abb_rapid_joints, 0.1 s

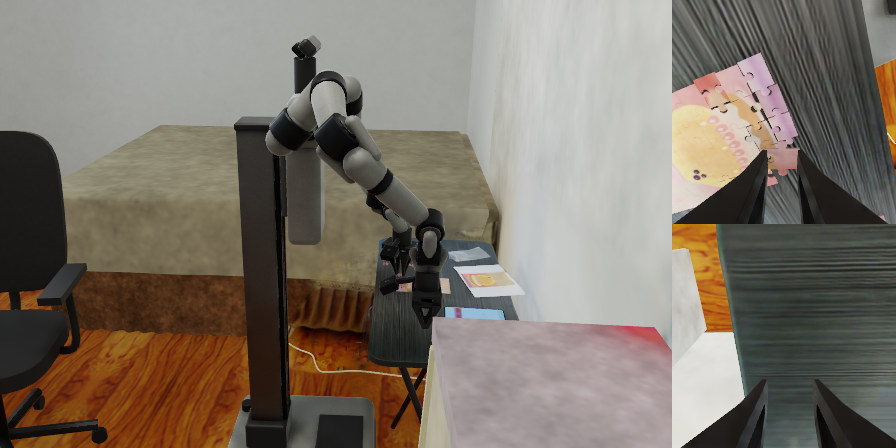R joints -48 72 -76 -91 -81 -44 -17, 344 -366 81, 1 0 -100, 5 100 0, 28. L joints -14 38 -75 -122 -70 49 -80, 302 14 37, 0 -1 -100, -91 42 0, 18. Torso joints 677. Base. Camera 209 -1732 822, -5 94 -34, 100 6 0
T_ROB_R: MoveAbsJ [-47.8,71.6,-75.6,-91.3,-81.2,-43.7,-16.8], vmax, fine, tool0;
T_ROB_R: g_MoveTo 27.9;
T_ROB_L: MoveAbsJ [-13.5,37.7,-74.6,-122.2,-69.8,49.5,-80.2], vmax, fine, tool0;
T_ROB_L: g_MoveTo 18.3;
Set_torso [676.7];
Set_base [0.0,0.0,0.0];

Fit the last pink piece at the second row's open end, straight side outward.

T_ROB_R: g_MoveTo 27.1;
T_ROB_L: MoveAbsJ [-15.9,41.6,-73.5,-122.9,-66.1,44.2,-77.6], vmax, fine, tool0;
T_ROB_L: g_MoveTo 5.4;
